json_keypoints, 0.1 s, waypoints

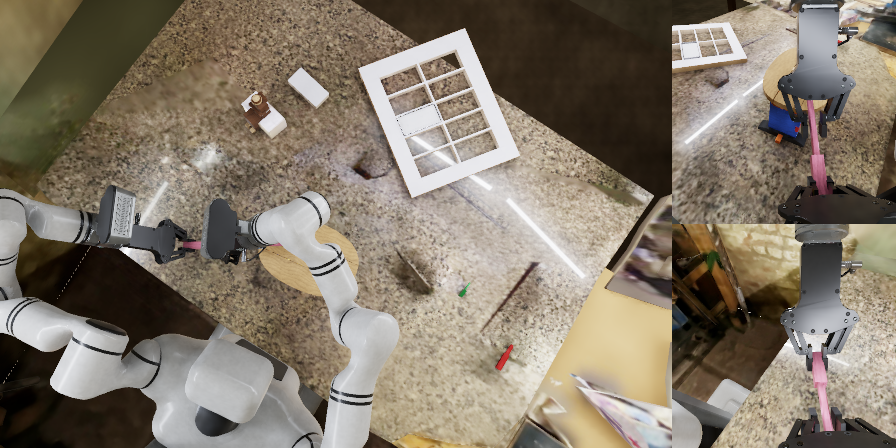R 237 178 201, -35 45 -82, 88 47 -12, 19. L 203 241 190, 23 -61 -76, -88 -46 11, 14. Camera 292 -54 1163, 10 5 -99, 48 -88 1
{"right": {"points": [278.4, 123.9, 299.3, 219.4, 168.6, 202.9, 253.6, 186.8, 198.3]}, "left": {"points": [175.7, 314.3, 280.5, 188.5, 233.0, 191.5, 218.1, 248.6, 187.9]}}

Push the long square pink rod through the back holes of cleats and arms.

{"right": {"points": [292.0, 97.0, 329.4, 233.4, 142.2, 232.8, 268.5, 160.7, 228.4]}, "left": {"points": [174.7, 337.3, 259.8, 193.7, 258.4, 170.9, 211.2, 267.8, 168.5]}}
